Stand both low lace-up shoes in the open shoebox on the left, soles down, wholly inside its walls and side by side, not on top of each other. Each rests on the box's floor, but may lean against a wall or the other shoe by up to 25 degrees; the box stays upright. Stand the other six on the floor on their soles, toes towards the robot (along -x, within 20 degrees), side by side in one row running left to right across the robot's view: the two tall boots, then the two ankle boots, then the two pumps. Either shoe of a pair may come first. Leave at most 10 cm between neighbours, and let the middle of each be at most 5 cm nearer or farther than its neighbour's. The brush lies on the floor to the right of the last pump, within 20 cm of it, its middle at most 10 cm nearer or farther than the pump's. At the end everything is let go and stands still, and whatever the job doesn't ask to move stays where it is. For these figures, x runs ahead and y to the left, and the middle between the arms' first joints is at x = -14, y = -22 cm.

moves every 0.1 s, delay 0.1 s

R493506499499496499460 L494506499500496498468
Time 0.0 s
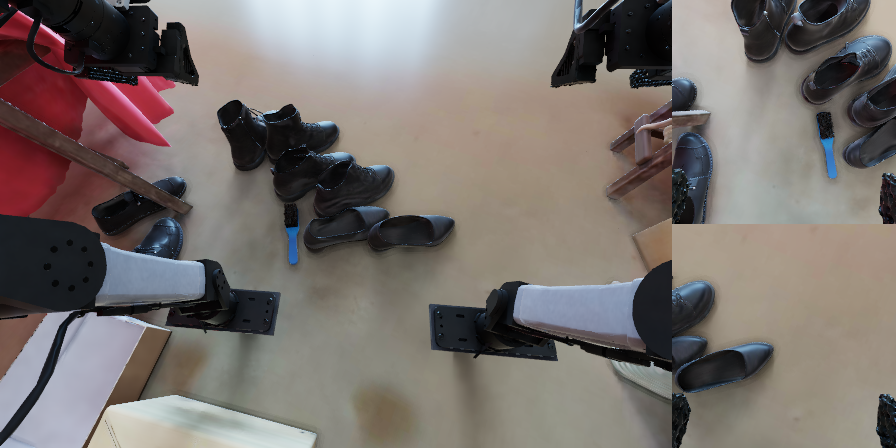C563 R579565333504588548600500492094 L435566344505590544600499491094

R487512499498492499460 L489511498500492496468
R476520498496485497463 L480520496500486493483
R468521498497480495483 L477522495503482491500
R476511498500484496492 L485511497505486492500
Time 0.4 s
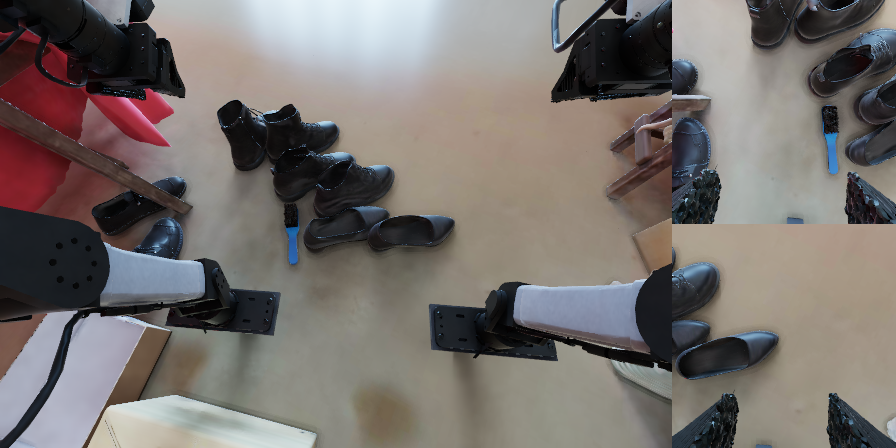C563 R575571333500591542600499500043 L430572342503592540600497500063

R476510498501483495500 L486510498507486491500
R475513498501482494500 L483512500508484490500
R477512498501484495500 L486512499506486491500
R475514498500482494500 L485515499506485490500
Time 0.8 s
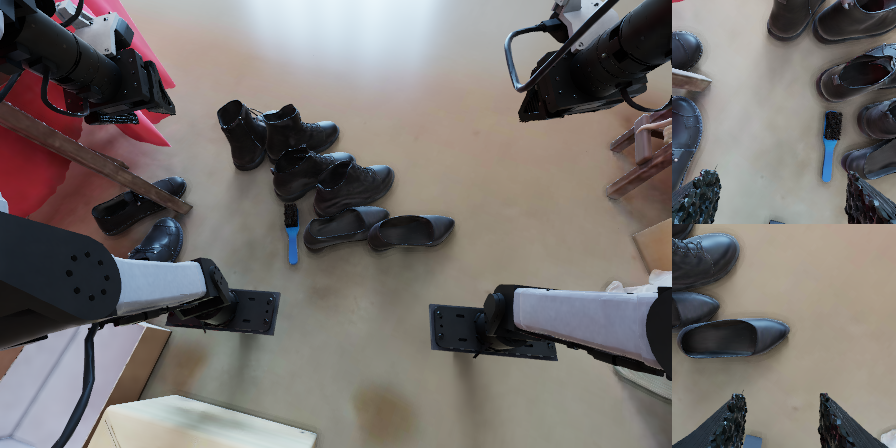C563 R566578331496593537598497519038 L422579340502591540598490518063

R475515499500481494500 L483517500508484490500
R479512499500484495500 L486514498507487491500
R478514498499484495500 L485515498508486491500
R476516499499482494500 L484515499509485490500
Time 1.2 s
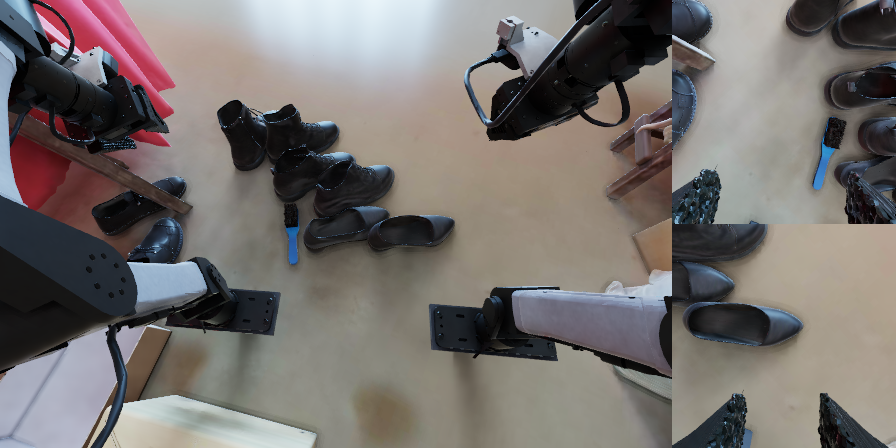C563 R558584331494594532593493536038 L416587337503591541592482534063

R478514499499484495500 L486513498508487491500
R477518499497483496500 L485515498508487490500
R476521500496482496500 L484517499510486490500
R479521500496484496500 L487515499509488491500
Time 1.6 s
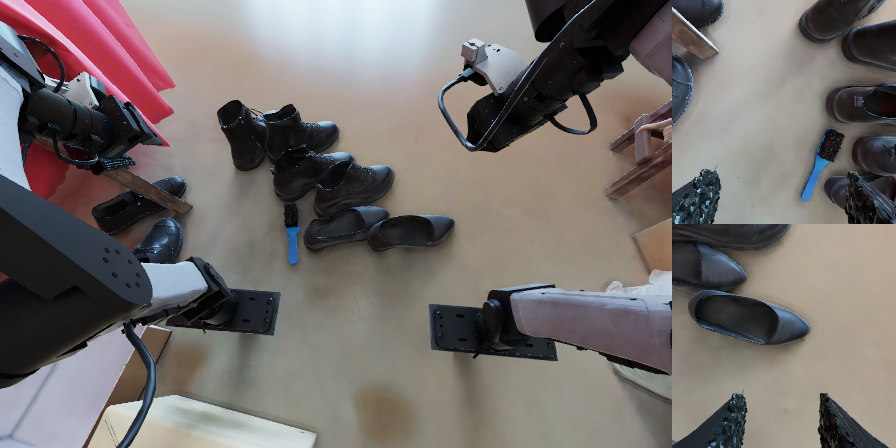C563 R550589329493595529586491551038 L410594335504590544584473547063

R476524499495483497500 L486517498509487491500
R474524499496482497500 L484517499510487491500
R476521499496484498500 L486515498509488492500
R474524499495482498500 L485518497509487491500
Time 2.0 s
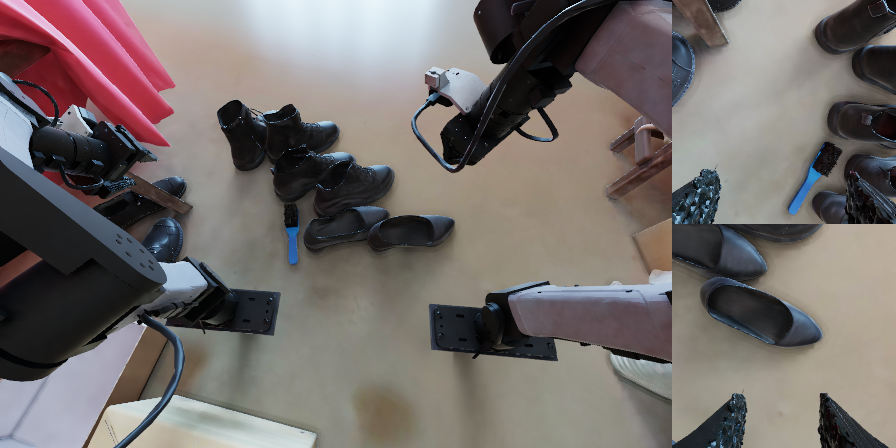C563 R543597328492597523575491565038 L404603331505588547572464559063

R473525499495481498500 L483520499509487490500
R474522498496482499500 L484519499508488490500
R472524496495481499500 L483523498507487489500
R470525496495480500500 L481525498508486489500
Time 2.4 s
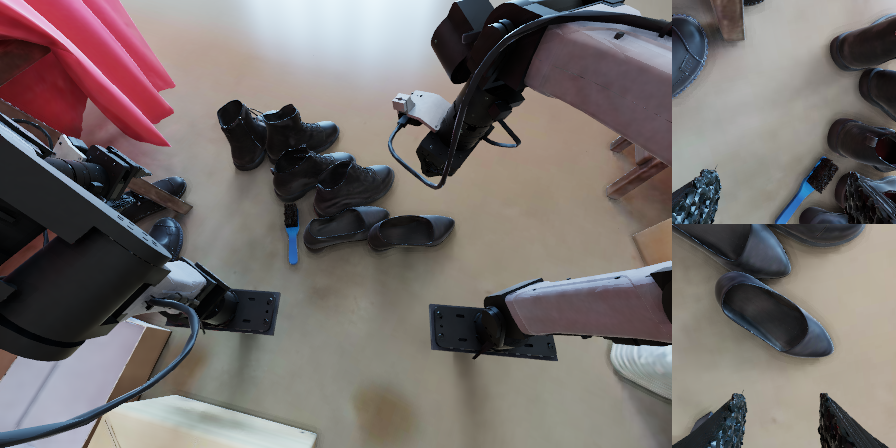C563 R536604328492598517563492577038 L398611328505586551559456568063

R472523496495482500500 L484523498507488490500
R470526494494481500500 L482525499507487490500
R467526494494480500500 L479525500507486491500
R470523493495482501500 L481521500507487492500
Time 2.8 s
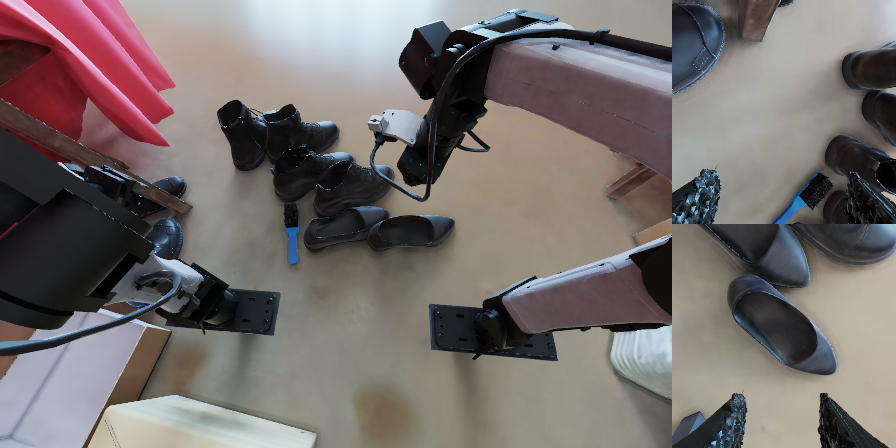C563 R528611328492599512548493587038 L392620325505584554543449575063

R469526492494481500500 L478523501505485491500
R468527492493480500500 L475523503504483491500
R471524492494482500500 L479519503504486492500
R469525492493481500500 L477519503502484492500
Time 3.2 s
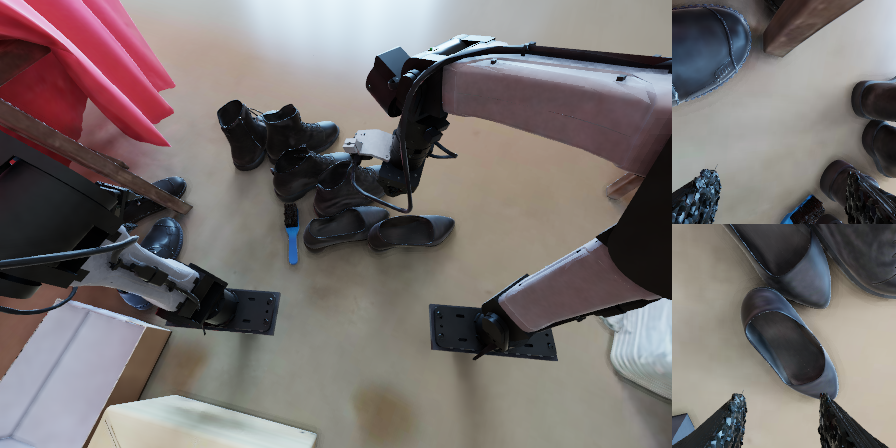C563 R520619326493600506531496595038 L385628324503583555526446580063

R466523494494480500500 L473519504501482493500
R469519494495482501500 L476516504500484493500
R466520495495481501500 L471515505498483494500
R464519496496480501500 L463512507497481495500
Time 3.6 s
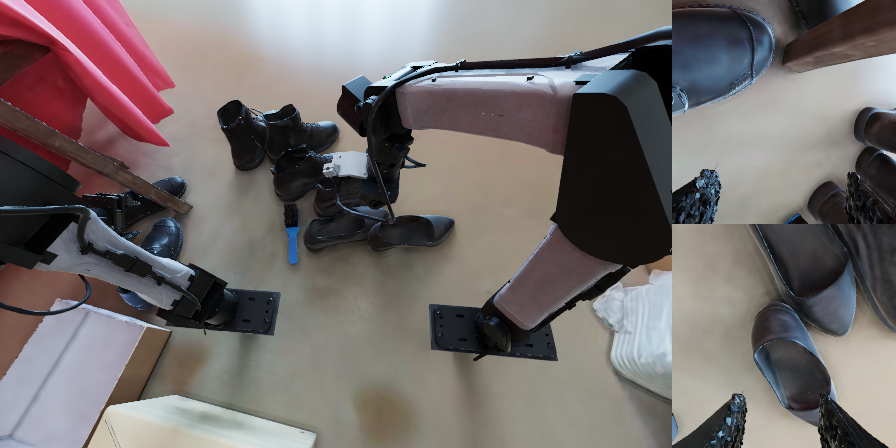C563 R512628325496600501514500599038 L381636324504584554509446584063

R468516497496482501500 L464509507497483497500
R466521495495481500500 L465511507496483496500
R467522494494480499500 L466512507494482494500
R469519495495482500500 L469510507495484495500
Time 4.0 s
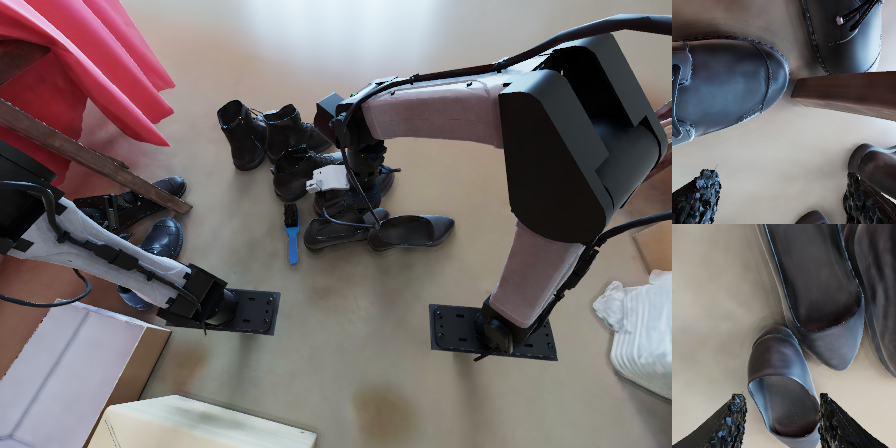C563 R504635325498600498496502600038 L372641325500586550492450586063

R469522493495481499500 L468512509493482494500
R469524492495480498500 L469514510492481492500
R474518494495484498500 L475511510493485493500
R479519493495486498500 L477513509492484490500
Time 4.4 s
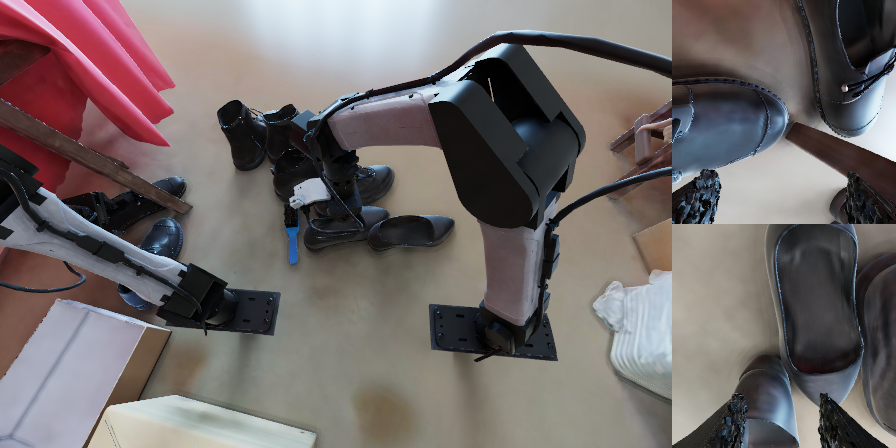C563 R495642324501600495478505598038 L361645328496589545475456586063

R485516493496488498500 L480514507492484488500
R488513494496490498500 L484514506492486488500
R491509493496492498500 L491514504492488487500
R495505494497495499500 L497513502492489487500
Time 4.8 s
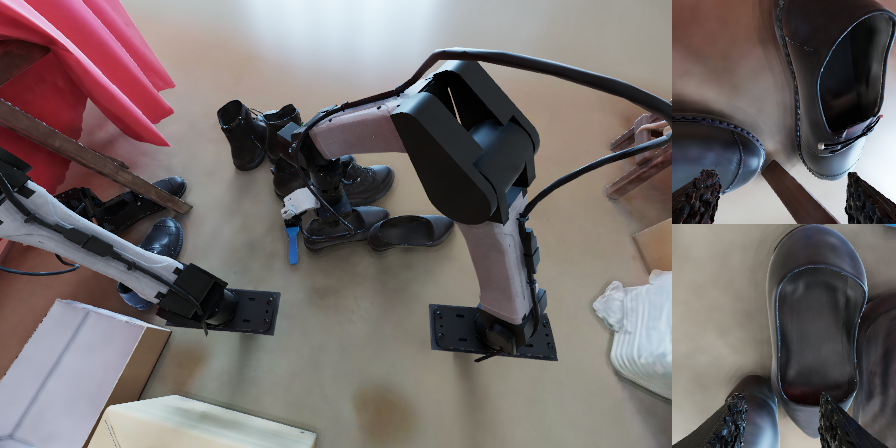C563 R490647323502600494469507595038 L351648331495591540461461583063

R498502495497497499500 L497512503492490488500
R498501495497498499500 L500512502492491489500
R499501494497498498500 L505510500493494490500
R499501494497498498500 L506509499494495490500
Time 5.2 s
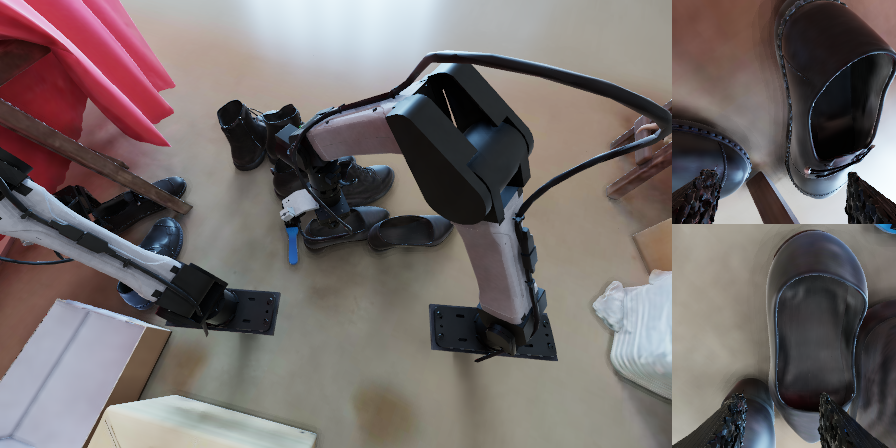C563 R489648324502600494467507594038 L346650333497593537451467581063

R500501494497498498500 L506510499494496491500
R502502493497499498500 L505511500495496491500
R504501493497499498500 L505511500495496491500
R504500494497500498500 L505511501495496491500
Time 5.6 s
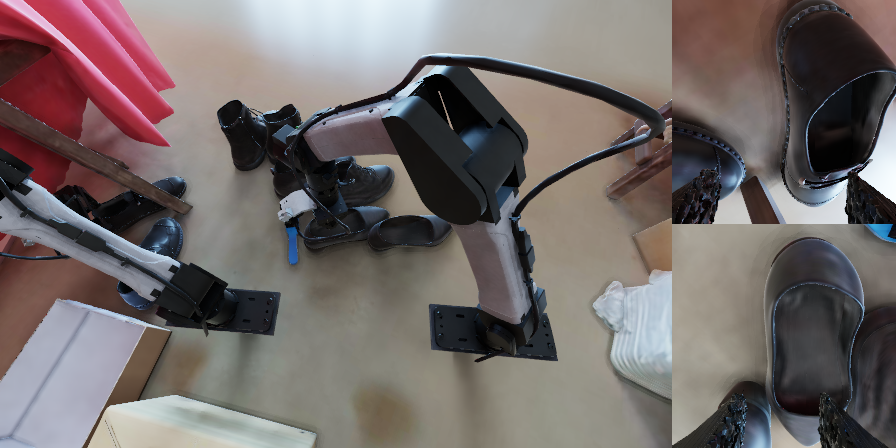C563 R489648323503600494466507594038 L345652334499594535446470579063

R503500495 L506509500495497492500
R501500497 L509507499495498493500
L511506498496499494500
L511506498496500494500
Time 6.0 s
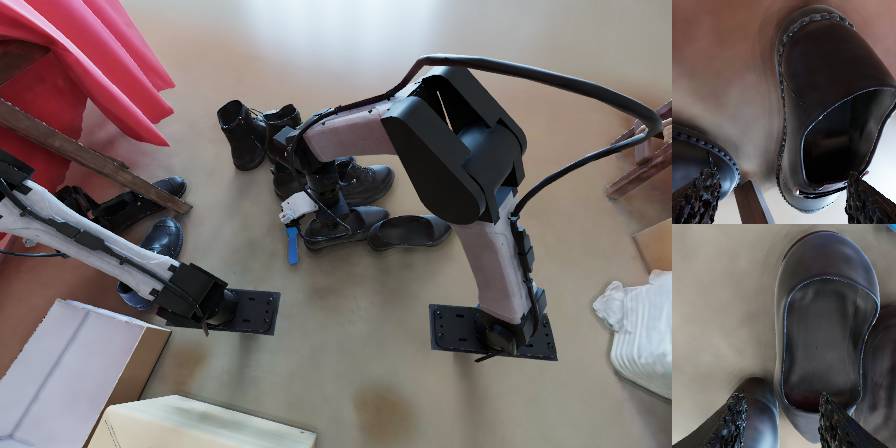C563 R490648322505600492465509593038 L343653335500594534443472578063

L511505498496500495500
L510505498496500495500
L509505498497500495500
L506504498498500497500
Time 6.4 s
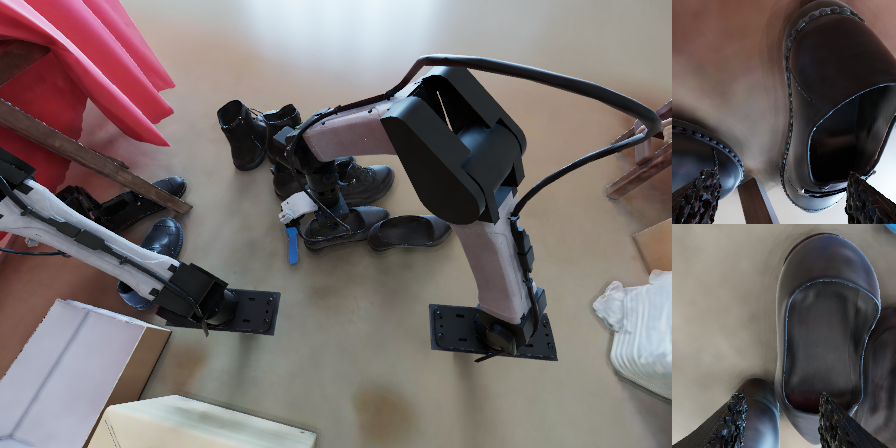C563 R489648322504600491465510593038 L345654334503595532443475578063

L504502498
hold
hold
hold
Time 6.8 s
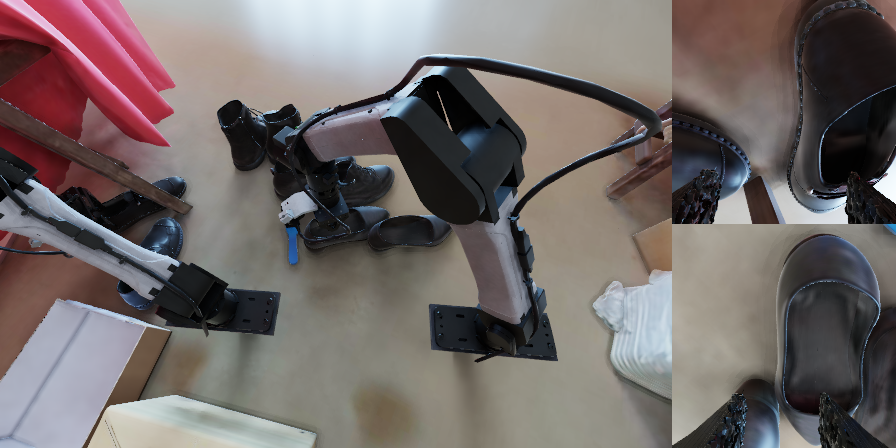C563 R489648322504600491465510593038 L346654334505595531442478578063

hold
R500511500
R500523500
R500533499
R499539499
R500539498
R499537499
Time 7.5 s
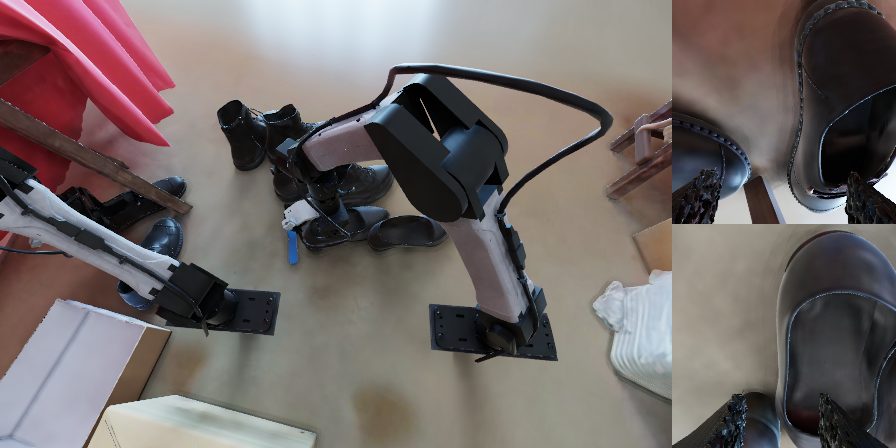C563 R490656321506599490465512593038 L346654334505595531442478578063

R498535500502500503500
R498534500502500503500
R498530500502500503500
R499525500502500502500
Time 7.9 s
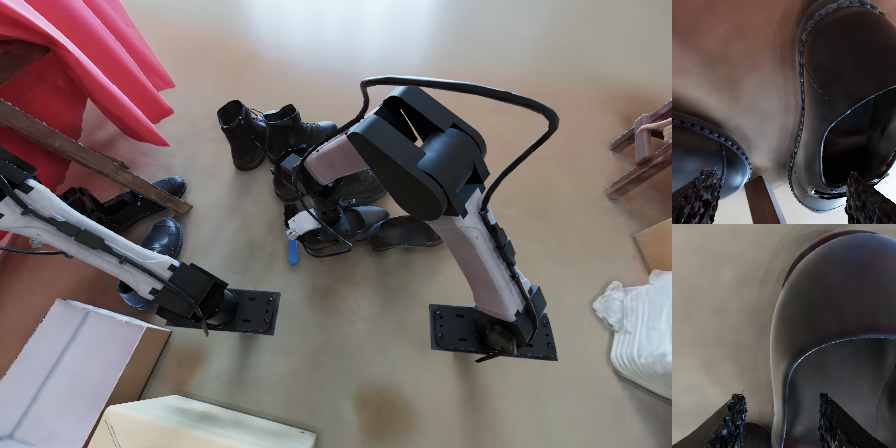C563 R490666320506599489465512593038 L346655334505595531442478578063

R499519500502500502500
R500516500502500502500 L498498501
R501512499 L498498501
R502509499 L498498501
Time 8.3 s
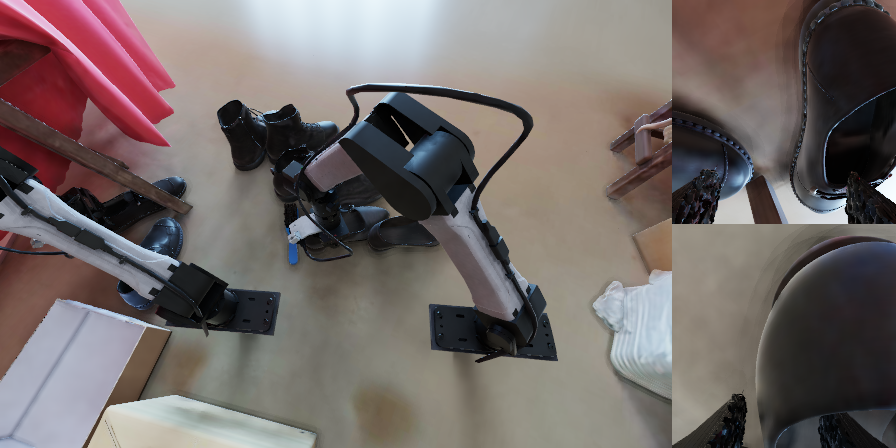C563 R489671321505599490464511593038 L347655334505595530442478578063

R502507499 L498499501
R502507499 L498498501
R502507499501501501461 L498498501
R502507499501501501461 L498499501
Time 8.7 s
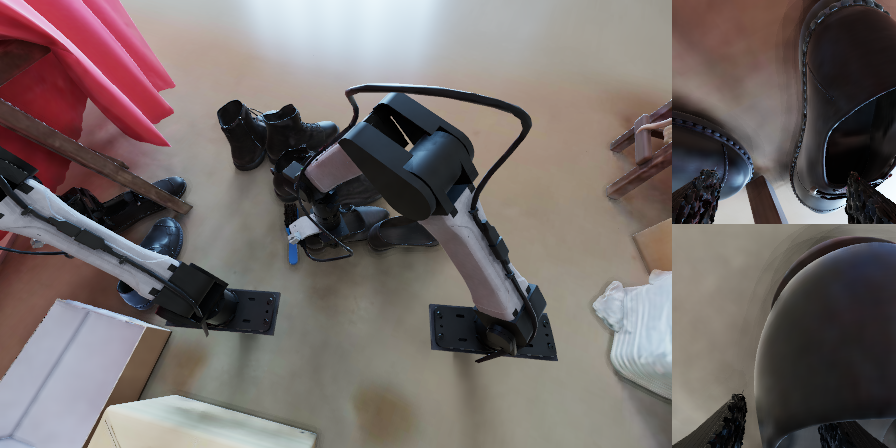C563 R489671320505599490464511593028 L347655334505595530442478578063

R504507497500501500483 L498498501
R503507501502500500494 L498499501
R504506501502500500494 L498499501
R504506501502500500494 L498499501
R504499501 L498499501
R504491501 L499499501
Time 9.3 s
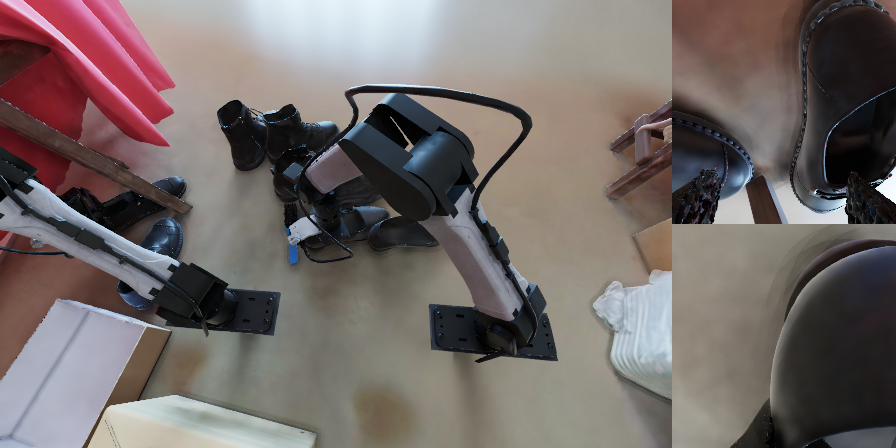C563 R489671320504599489465511593006 L347655334505595530442478578063

R503478501 L498499501
R503466502 L499499501
R503457501 L498499501
R502448502 L499499500
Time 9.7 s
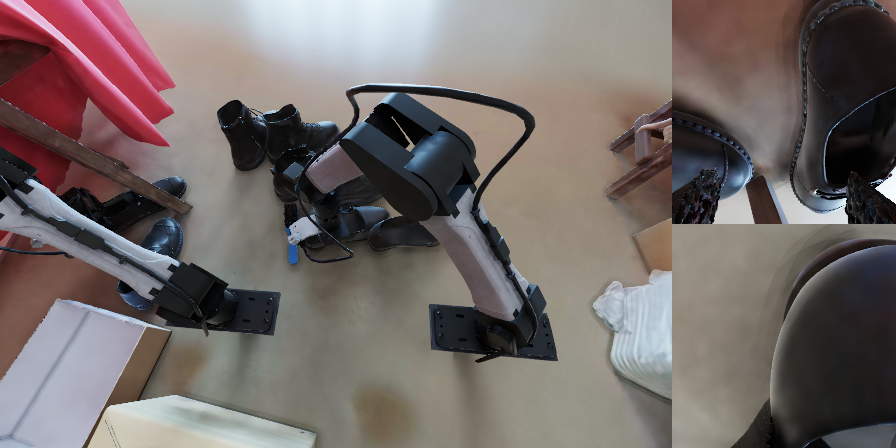C563 R490670319504599490465511593005 L347655334505595530442478578063

R502453502 L499499501
R502462502
R502471503
R502475503
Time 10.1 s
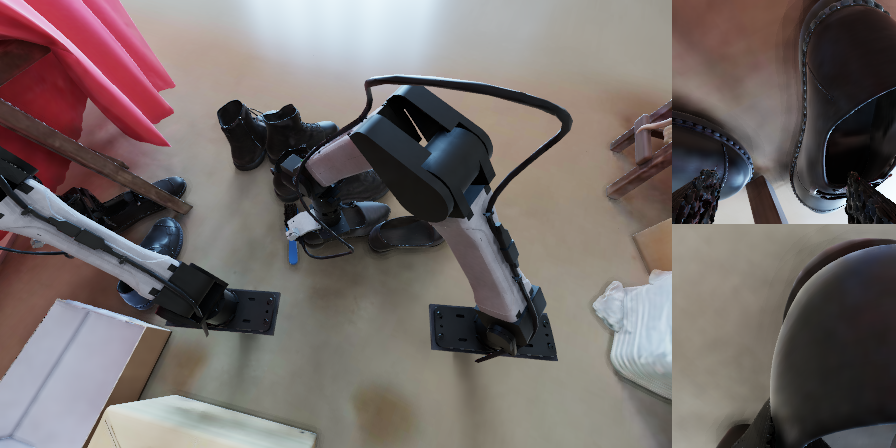C563 R490664319504599490465511593005 L347655334505595530442478578063

R501475503
R500476504
R499481505
R498489505
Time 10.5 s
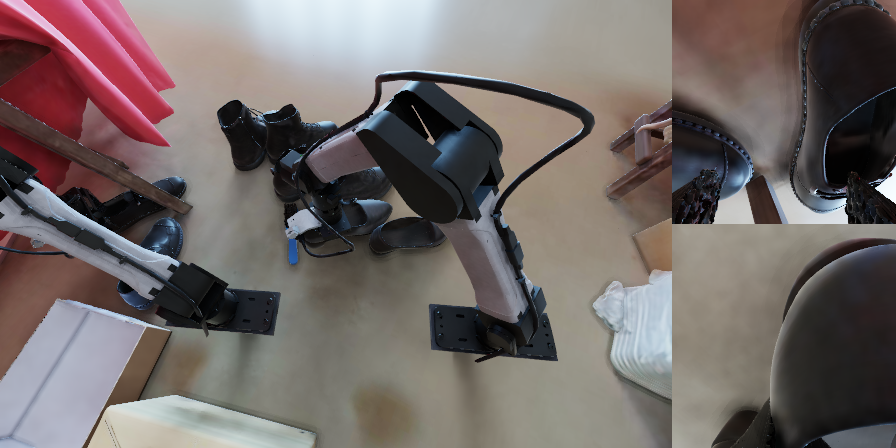C563 R490660319504599489465511593005 L347655334505595530442478579063

R499497505
R499501504
R499502504
R499502504
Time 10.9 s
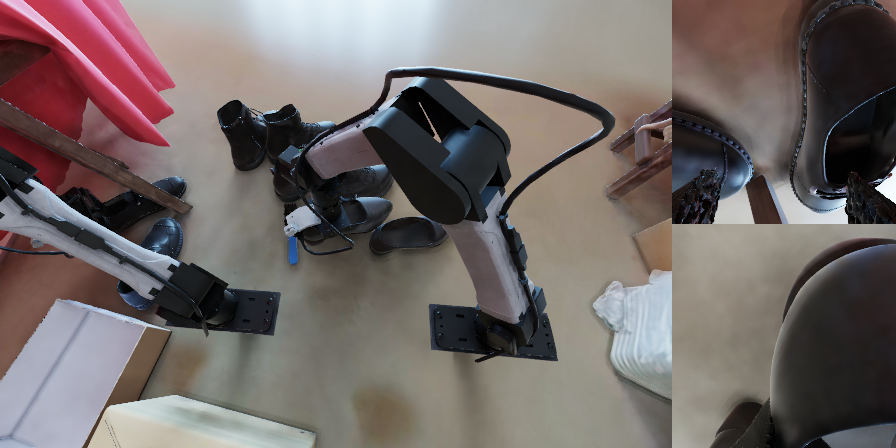C563 R490658319504599490465511593005 L347655334505595530442478579063

R498502504
R498502503
R498502503
R498502502
R498502502
R498502502
R498502502
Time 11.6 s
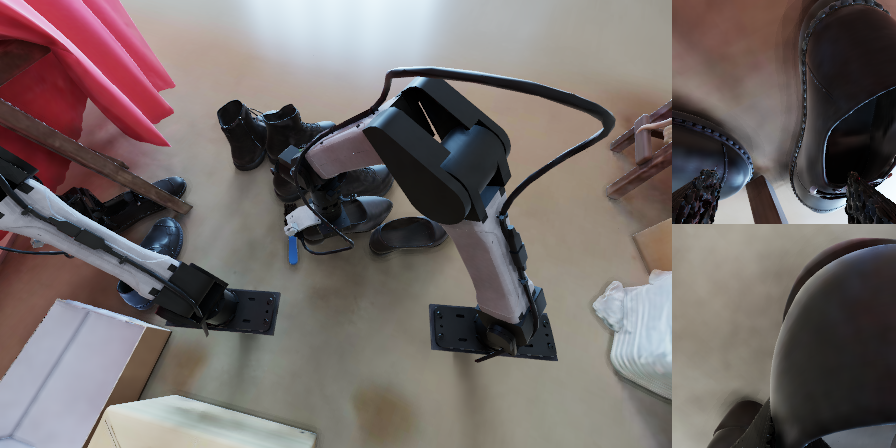C563 R490658319504599491465510593005 L347655334505595530442478579063

R499502501
hold
hold
hold
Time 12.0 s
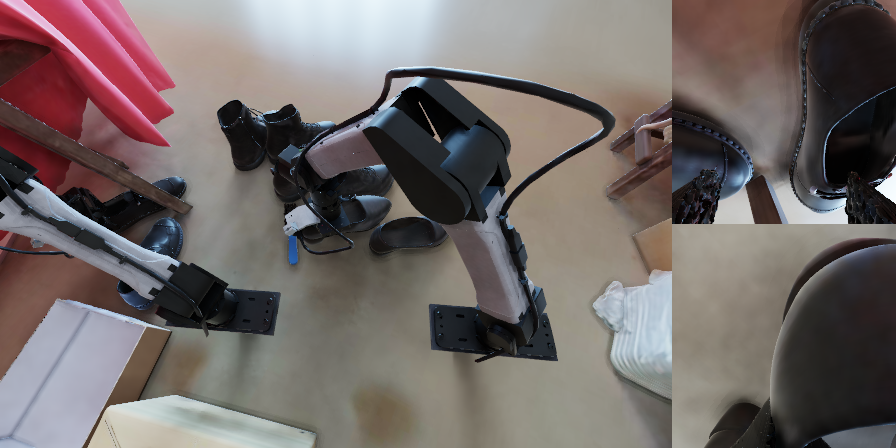C563 R490658320503600491465509593005 L347655334505595530442478579063

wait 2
R504490503499503498495
R507480506499506496495
R515470511499513494495
R525465513499519491495
R537467512498525490495
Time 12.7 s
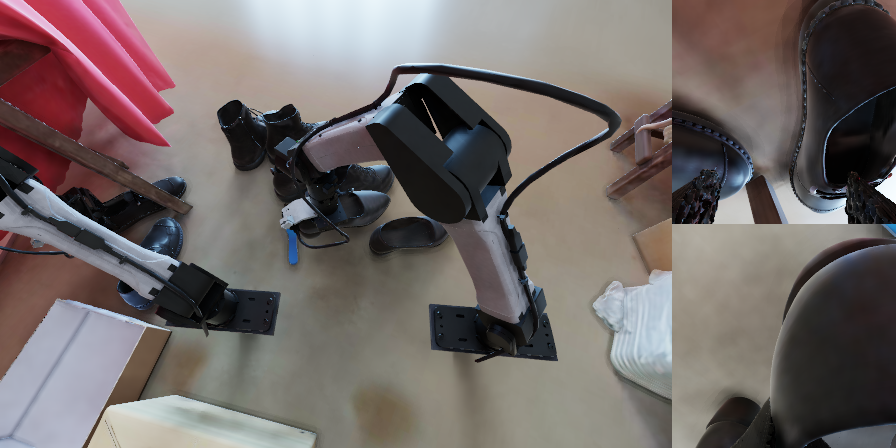C563 R489654323504600492469509595005 L347655334505595530442478579063

R541468510498528491495
R541472506499529493495
R540477504499529494495
R542483500499530495495
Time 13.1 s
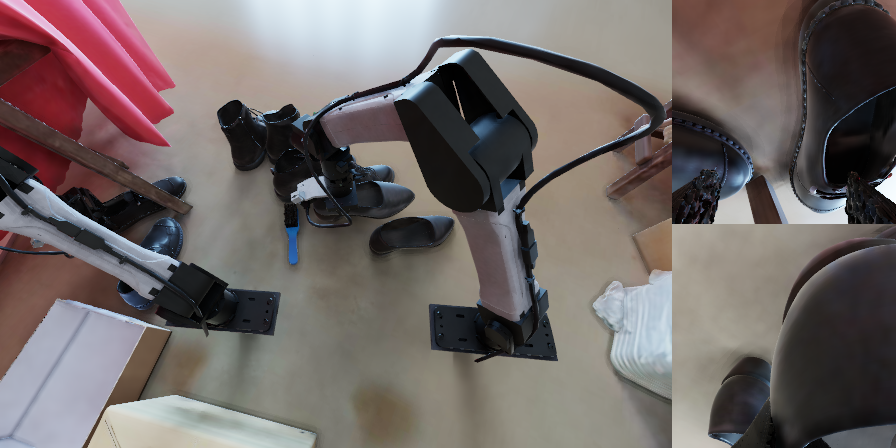C563 R498647329506599492494509599005 L347655334505595530442478579063

R545490496498530495495
R547495494498530496495
R545496496499530497495
R542498499501530498495
